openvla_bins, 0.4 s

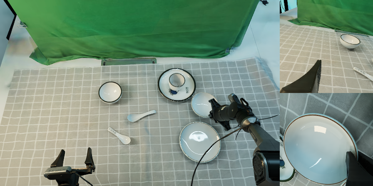R 328 102 979, -12 17 98, 46 88 -10, 5. L -240 224 809, 0 -76 64, 99 -11 -12, 99. Camera 971, -2 -44 -90

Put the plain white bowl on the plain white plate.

127 119 107 127 128 127 0 128 128 128 128 128 128 255
